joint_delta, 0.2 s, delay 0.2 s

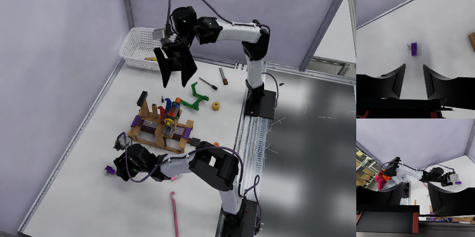R joints 34 105 123 -28 -54 15, 304 71 449, 3 100 -8, 92 -6 -38, 63. L joints -8 106 55 19 -2 16, 479 253 66, 85 -9 -52, -25 -94 -25, 47. Camera 126 621 1074, 16 -55 -82, -96 -28 -1

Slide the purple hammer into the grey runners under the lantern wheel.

R500500500500500500501 L497547512557468478499
